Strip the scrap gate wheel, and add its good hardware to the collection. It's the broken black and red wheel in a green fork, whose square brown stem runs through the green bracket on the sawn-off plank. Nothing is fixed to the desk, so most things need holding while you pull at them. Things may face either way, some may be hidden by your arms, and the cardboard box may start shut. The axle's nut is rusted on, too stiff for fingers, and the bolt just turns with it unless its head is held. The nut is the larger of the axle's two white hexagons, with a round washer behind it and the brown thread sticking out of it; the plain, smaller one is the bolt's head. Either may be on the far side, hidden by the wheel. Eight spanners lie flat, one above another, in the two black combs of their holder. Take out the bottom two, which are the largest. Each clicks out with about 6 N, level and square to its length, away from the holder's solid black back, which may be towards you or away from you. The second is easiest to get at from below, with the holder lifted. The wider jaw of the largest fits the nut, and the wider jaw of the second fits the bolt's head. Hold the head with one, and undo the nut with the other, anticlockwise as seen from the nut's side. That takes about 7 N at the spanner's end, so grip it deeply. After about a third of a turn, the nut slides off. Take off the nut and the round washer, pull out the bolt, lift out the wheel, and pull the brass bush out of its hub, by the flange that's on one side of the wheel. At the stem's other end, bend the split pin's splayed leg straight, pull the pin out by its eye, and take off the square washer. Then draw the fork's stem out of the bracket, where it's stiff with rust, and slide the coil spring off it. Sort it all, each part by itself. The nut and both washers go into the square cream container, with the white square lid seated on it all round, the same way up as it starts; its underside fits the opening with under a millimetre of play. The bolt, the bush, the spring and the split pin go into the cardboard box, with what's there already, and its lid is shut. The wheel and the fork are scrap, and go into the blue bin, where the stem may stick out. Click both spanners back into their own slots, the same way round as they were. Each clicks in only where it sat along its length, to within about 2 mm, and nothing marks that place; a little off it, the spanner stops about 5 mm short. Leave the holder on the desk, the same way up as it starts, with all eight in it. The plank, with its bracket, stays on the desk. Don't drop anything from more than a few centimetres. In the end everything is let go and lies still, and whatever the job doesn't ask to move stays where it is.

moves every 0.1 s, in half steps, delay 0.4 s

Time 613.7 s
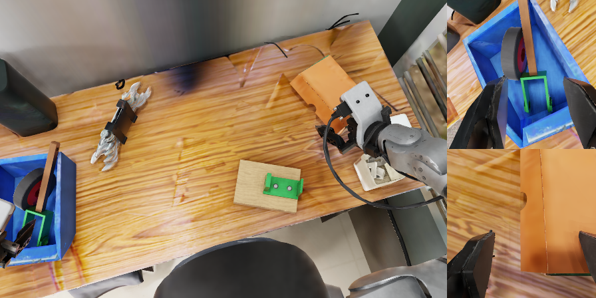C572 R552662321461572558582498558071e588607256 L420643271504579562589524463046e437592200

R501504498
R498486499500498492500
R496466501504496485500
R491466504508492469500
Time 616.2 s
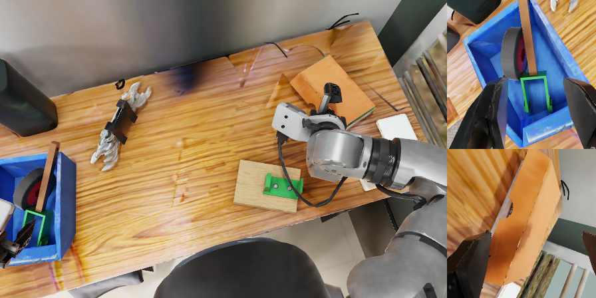C572 R546659325521560577515420558077e572614276 L420643271504579562589524463046e437592200

R492504506
R492506506
R490506506
R488508505e492492508
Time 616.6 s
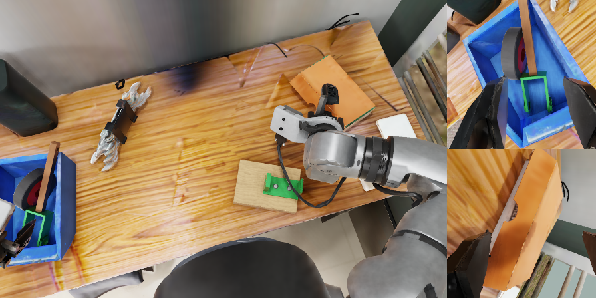C572 R546660325522559578512419558077e571614277 L420643271504579562589524463046e437592200

R488506505e492492508
R491508504
R495506503
R493506504
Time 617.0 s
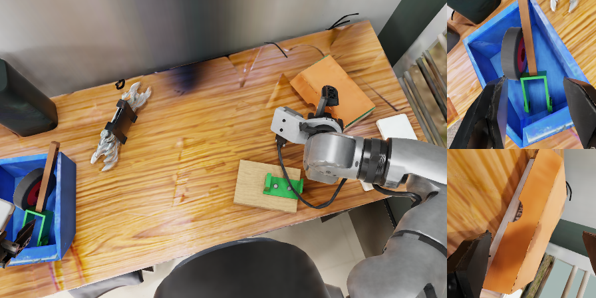C572 R547662325522558578512419557077e571614277 L420643271504579562589524463046e437592200

R490502506
R488498507
R490496506
R488496505
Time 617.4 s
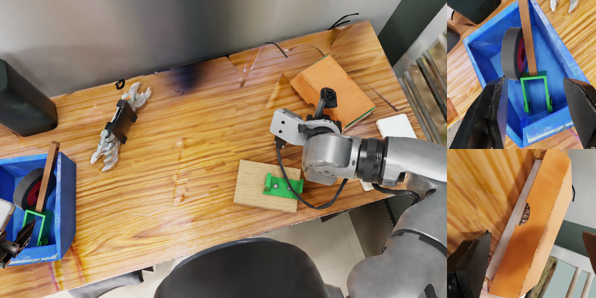C572 R547664325522559578512419558077e570614278 L420643271504579562589524463046e437592200

R488494505
R490494506
R490496506
R490496506
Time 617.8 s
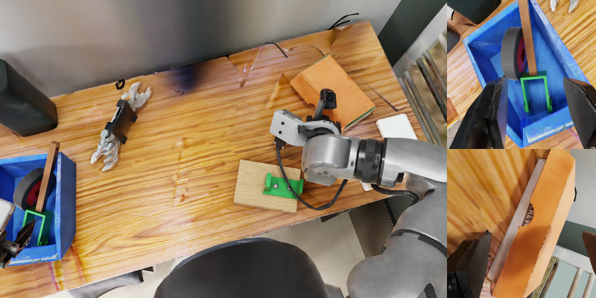C572 R547665325522559578512419557077e570614278 L420643271504579562589524463046e437592200

R490494506
R488494505
R488494505
R488496505
R488496505
R490494506
R490494506
R490494506
R490494506
R490494506
R490494506
R490494506
R493496504
R495496503
R496498501
hold
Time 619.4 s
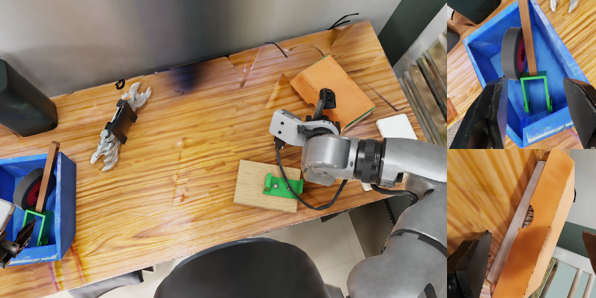C572 R546665326521558578512419557077e570614278 L420643271504579562589524463046e437592200

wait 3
R502500509
R504502518
R507502527
R511502530
R507492520
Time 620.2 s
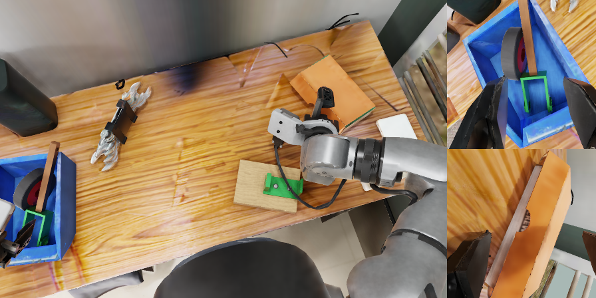C572 R546664326520558579512418557077e569614278 L420643271504579562589524463046e437592200

R503482513
R503468505
R504460501
R506450500
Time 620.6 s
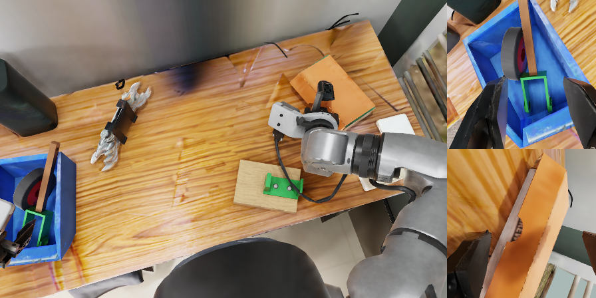C572 R546664330520558579512418557077e569613279 L420643271504579562589524463046e437592200

R512444503502504501500
R530430512503512505500
R546418521504522509500
R548434523503524511500
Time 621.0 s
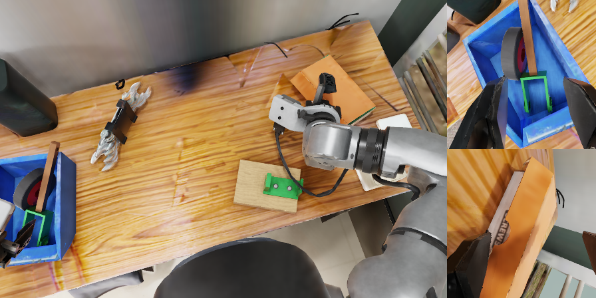C572 R546659331520558579512418556077e569609279 L420643271504579562589524463046e437592200

R537462516501520511500e508466494
R531480515502518509500e505476495
R536484514502518507500
R536490512502518509500
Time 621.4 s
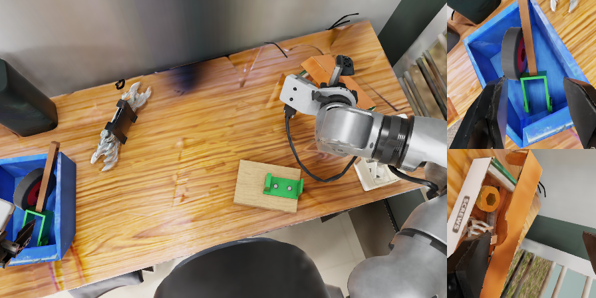C572 R550647334524556579518417554077e572603279 L420643271504579562589524463046e437592200

R538484514502518509500
R535486516504516509500
R534488519504516507500
R536488520506516508500
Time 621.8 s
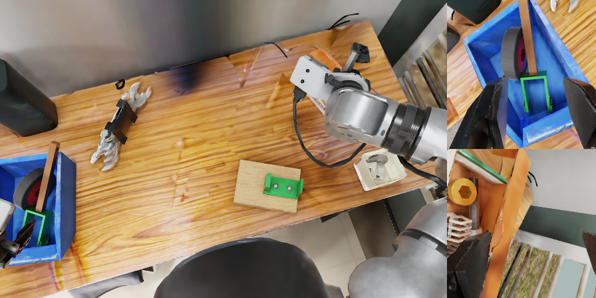C572 R555643336528557577527418551077e572599278 L420643271504579562589524463046e437592200

R538490521506518508500
R536490520506516508500
R540490521506518508500
R529492514505512505500
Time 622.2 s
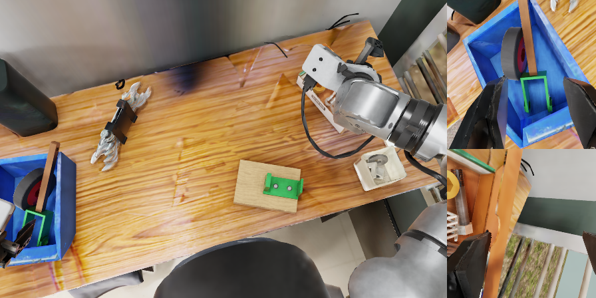C572 R560642339532558575534419548077e573598277 L420643271504579562589524463046e437592200

R529498514505510503500
R529504516503508503500
R539506519503510503500
R539508519503510503500
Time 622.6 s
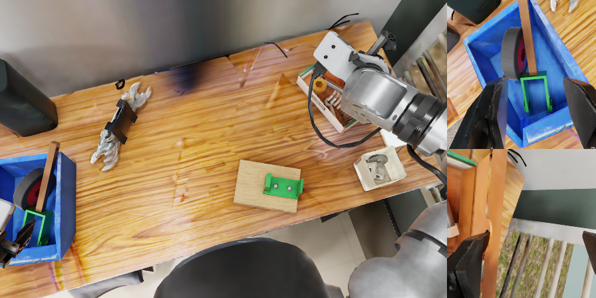C572 R565641342536558573541420543077e573598277 L420643271504579562589524463046e437592200

R537512518501510502500
R537512518503510503500
R527508514502508501500
R521500499498504508500
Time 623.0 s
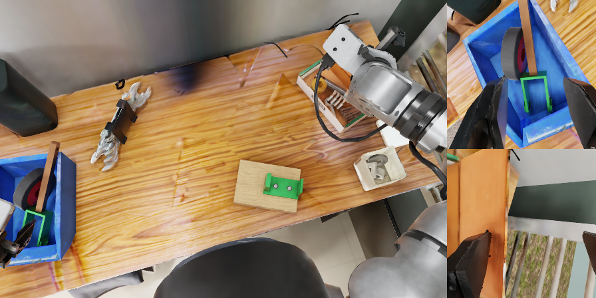C572 R569641344538558572545420540077e573598277 L420643271504579562589524463046e437592200

R514494487492502514500
R503488480490502520500
R483492477490500522500
R473492478490500522500
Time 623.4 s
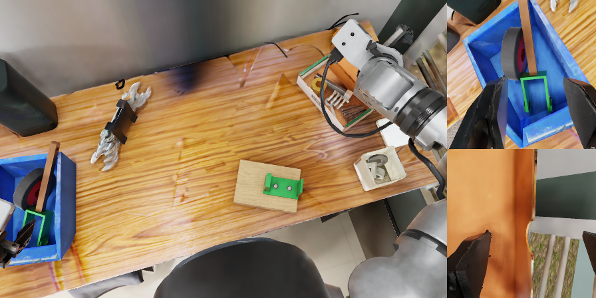C572 R573643347539558571549421538077e573599277 L420643271504579562589524463046e437592200

R475492477490500522500
R475500485489500524500
R473510491489500524500
R472514497489502524500
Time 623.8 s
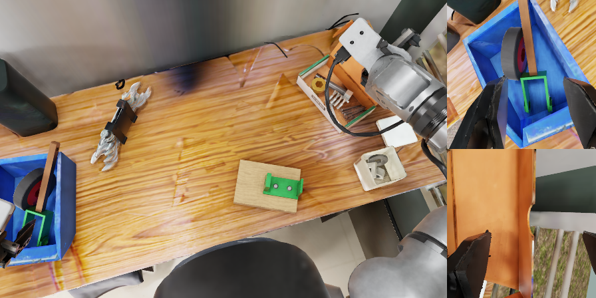C572 R573642343534566567556429542077e575596275 L420643271504579562589524463046e437592200

R471514500491502525500
R481508501495502517500
R481508501495502517500
R477514500493500519500
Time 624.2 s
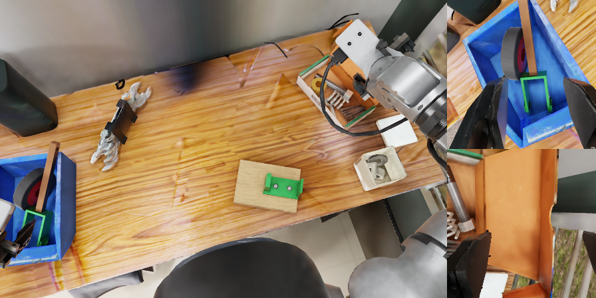C572 R568644340525575562564439548077e576595274 L420643271504579562589524463046e437592200

R473518499490500522500
R473518499489502524500
R482514499491502518500
R480514499493502519500
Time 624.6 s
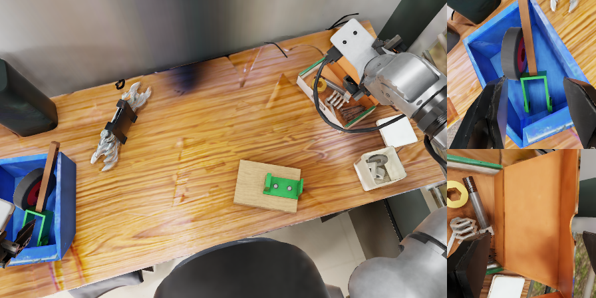C572 R564646340517579558569448550077e575596275 L420643271504579562589524463046e437592200

R476518496490500520500
R470522496489500524500
R471518499489502524500
R482512499493502517500
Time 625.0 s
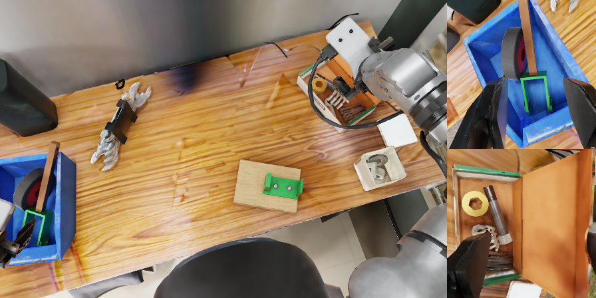C572 R561648340509584554574458553077e574597276 L420643271504579562589524463046e437592200

R484510500493502517500
R482512499493502517500
R480512499491502518500
R480512499493502517500
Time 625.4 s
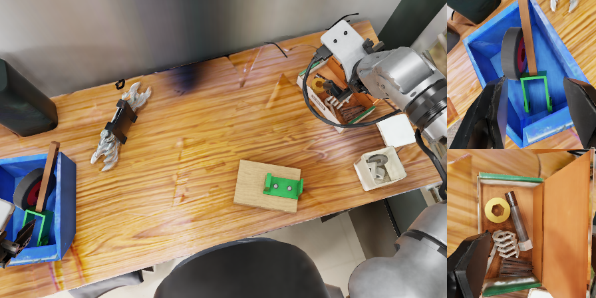C572 R556652339499587549578470556077e573598277 L420643271504579562589524463046e437592200

R484510500494502515500
R484510500494502515500
R487506501494502513500
R489506501497502512500
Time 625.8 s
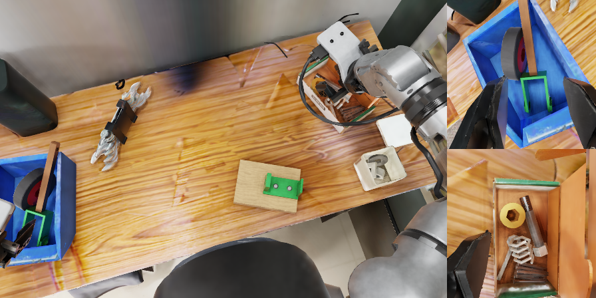C572 R553654338492589545579479557077e572599278 L420643271504579562589524463046e437592200

R490506499497502512500
R488506499495502511500
R489506501495502511500
R489504501495502511500
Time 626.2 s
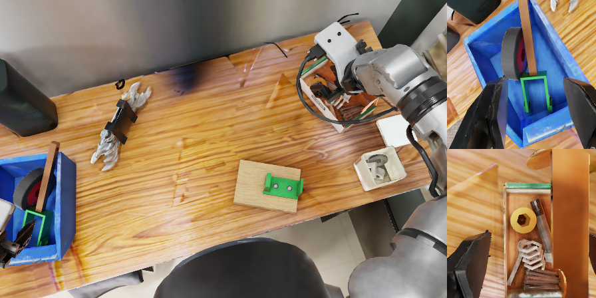C572 R550655338486590542581486557077e571600279 L420643271504579562589524463046e437592200

R491504502497502510500
R491504502497502510500
R491504502497502510500
R492506500497502510500
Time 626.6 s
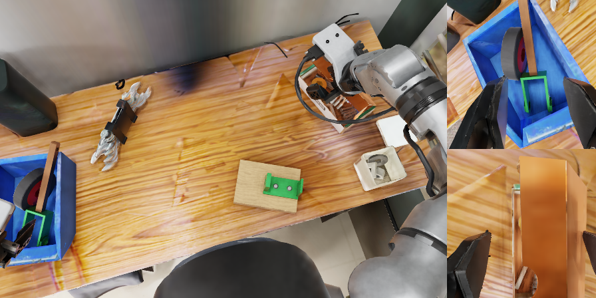C572 R548657338482590539581491558077e571601279 L420643271504579562589524463046e437592200

R492506500497502510500
R490506499495502509500
R489504501495502511500
R493502502497502510500
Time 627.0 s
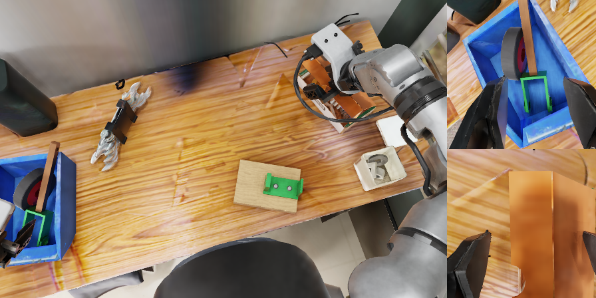C572 R547658338478590538582495558077e570602280 L420643271504579562589524463046e437592200

hold
hold
hold
hold
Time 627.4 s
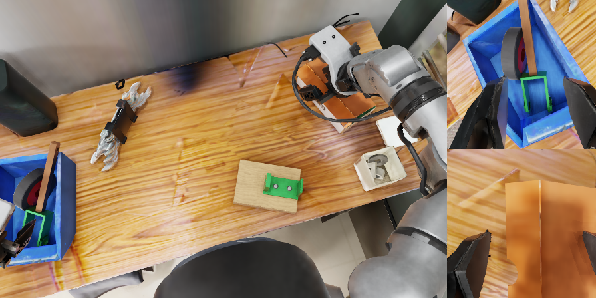C572 R545659337475590535582500558077e569602280 L420643271504579562589524463046e437592200

hold
hold
hold
hold
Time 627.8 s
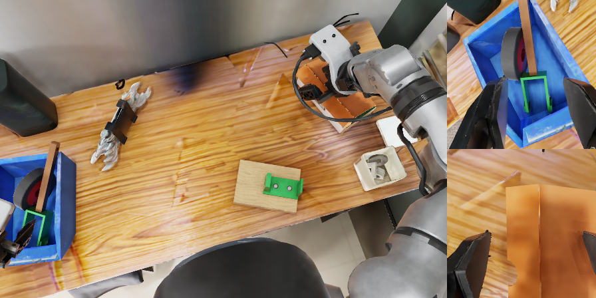C572 R545659338473590535582501558077e569603280 L420643271504579562589524463046e437592200

R501468498501500496500
R503438497504500493500
R504446486510498478500
R497474479517494467500
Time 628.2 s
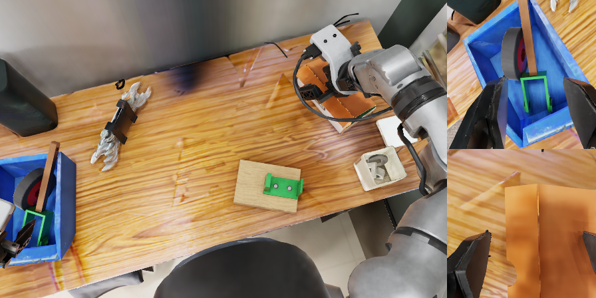C572 R545659338473590535582502557077e569602280 L420643271504579562589524463046e437592200

R493494471521492460500
R495496472522492458500
R497494472523494459500
R498492475523494459500
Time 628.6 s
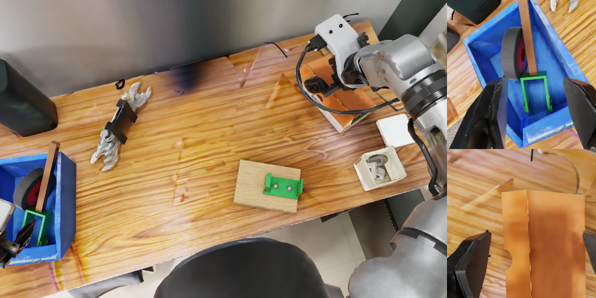C572 R547651338480590540582493556077e571599279 L420643271504579562589524463046e437592200

R501492473523494459500
R498492475524494457500
R495496474523492459500
R497498472522492456500
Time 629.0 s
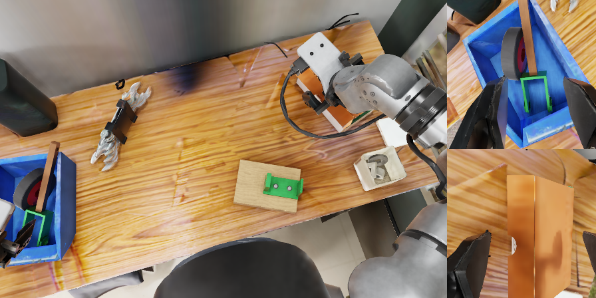C572 R546651333500586551575466556077e573599278 L420643271504579562589524463046e437592200

R501498471522494456500
R500498471522494456500
R506512479515494467500
R509524490510494478500
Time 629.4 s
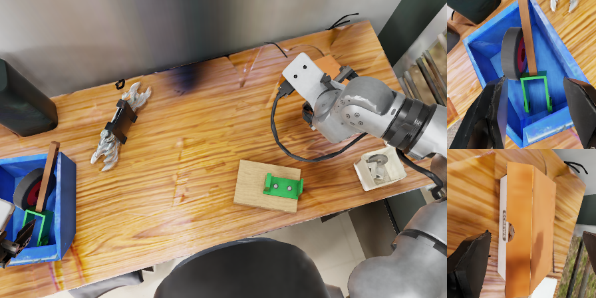C572 R546650329519575564562441551077e572601278 L420643271504579562589524463046e437592200

R513530499509496484500
R505518503507496489500
R510508509504498493500
R521500516
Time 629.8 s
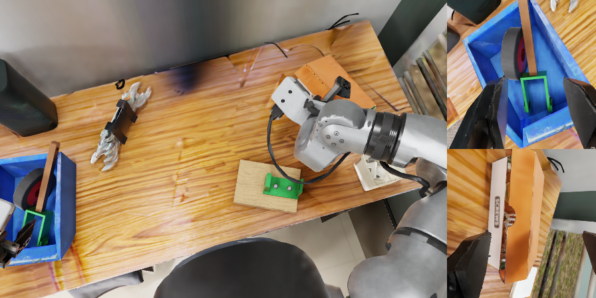C572 R547651325532562572546424545077e570605280 L420643271504579562589524463046e437592200

R521500514
R526490517
R528484518
R535460524
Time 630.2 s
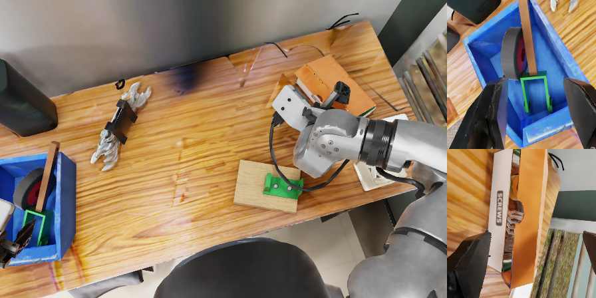C572 R549654325534559573542421544077e570607280 L420643271504579562589524463046e437592200

R533436530
R543430540
R551438549
R546460545
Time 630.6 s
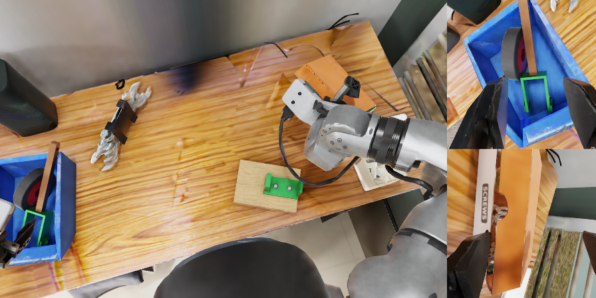C572 R553653328535559573542421544077e572604278 L420643271504579562589524463046e437592200

R538474537
R530490529
R529488531
R529486531
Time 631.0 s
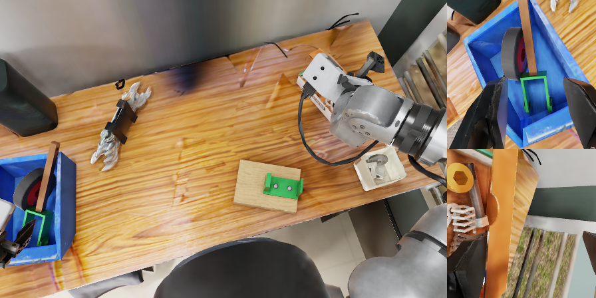C572 R561643334534559573543421544077e575598276 L420643271504579562589524463046e437592200

R524486525
R524492525
R526498526
R528500528
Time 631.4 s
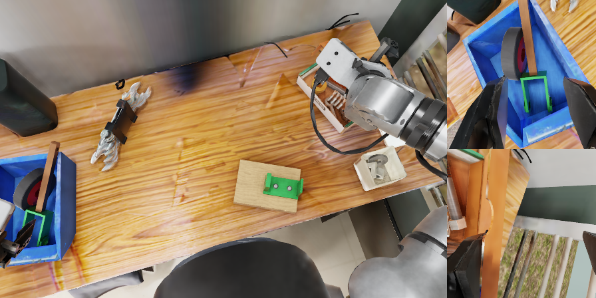C572 R565642339534560573542421545077e575596275 L420643271504579562589524463046e437592200

R526504528
R524506525
R521506520
R521506514501498498500
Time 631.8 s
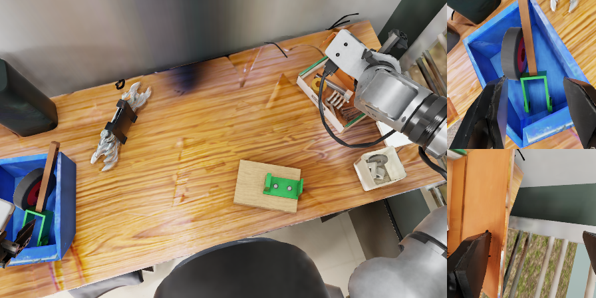C572 R569641343534559573543421544077e575596275 L420643271504579562589524463046e437592200

R520508510499498502500
R521508508499498504500
R509484482493502511500
R493466457489504520500
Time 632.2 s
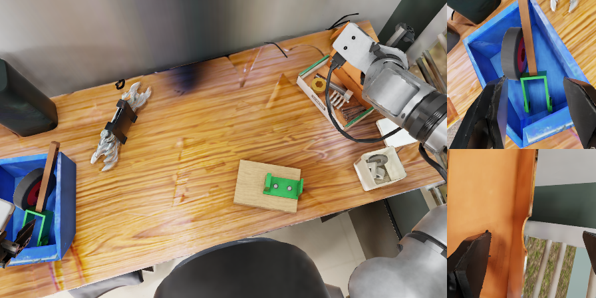C572 R573643346534559573543421544077e575597276 L420643271504579562589524463046e437592200

R486470459490502516500
R479490480494498509500
R490500497
R498496501
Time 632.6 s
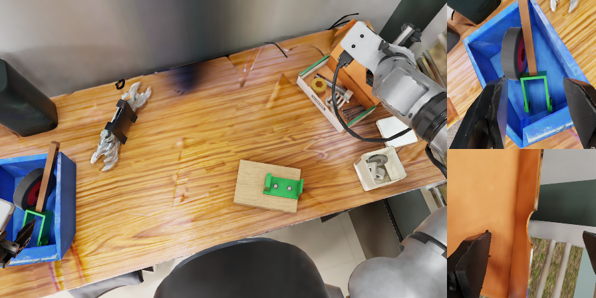C572 R576642345531562572547424545077e576596274 L420643271504579562589524463046e437592200

R497494503
R497494503
R497494503
R497496503
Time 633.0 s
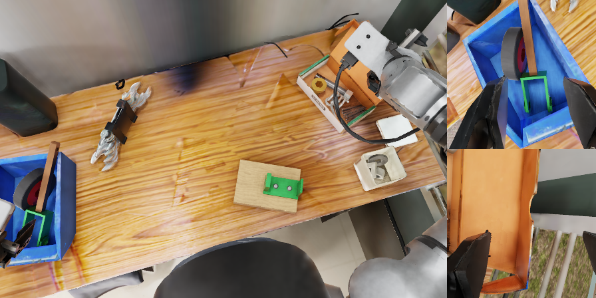C572 R574640341528567569552429548077e578593272 L420643271504579562589524463046e437592200

R497496503
R497496503
R497496503
R497496503
R497496503
R497494503
R499496502
R499496502
R499496502
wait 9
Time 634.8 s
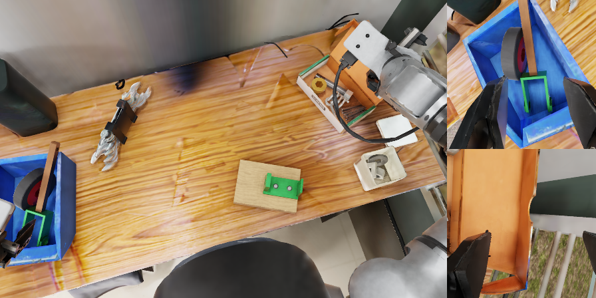C572 R573640341528567569552429548077e578593272 L420643271504579562589524463046e437592200

R488502497497500503500
R477502494494500507500
R468506489491502510500
R462510486489502511500
R462510486489502511500
R464508486491502512500
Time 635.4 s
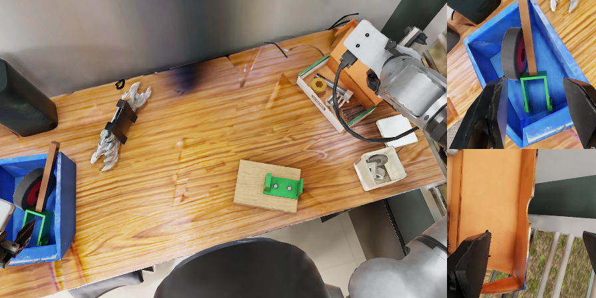C572 R573639342528567569552429548077e578593272 L420643271504579562589524463046e437592200

R464508486491502512500
R464508486489502511500
R462508486489502511500
R464508486489504511500
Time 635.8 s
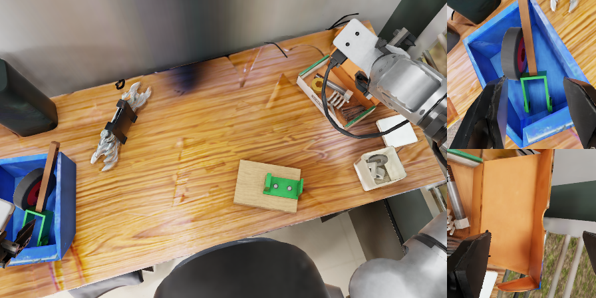C572 R567639340524572565556435551077e576593274 L420643271504579562589524463046e437592200

R466508487489504511500
R466506487491504512500
R472514490488504515500
R472522495485504519500
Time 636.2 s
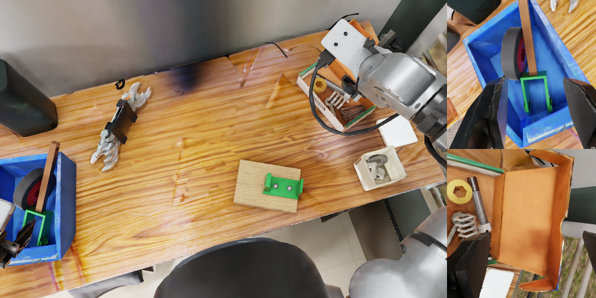C572 R561640338520577561560441554077e574593275 L420643271504579562589524463046e437592200

R471528499482504520500
R475526500485504519500
R481528501485506519500
R486530505485506519500
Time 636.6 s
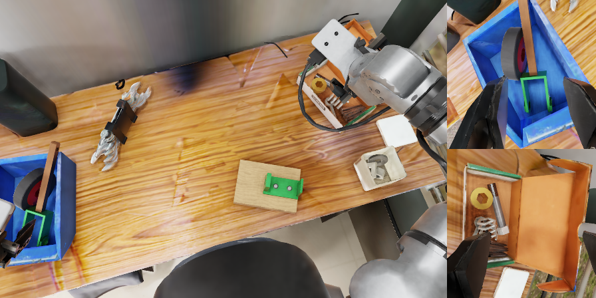C572 R556641336516581556565449556077e573593277 L420643271504579562589524463046e437592200

R488534505483506518500
R492534506483504516500
R497524505489502511500
R497522505491502510500
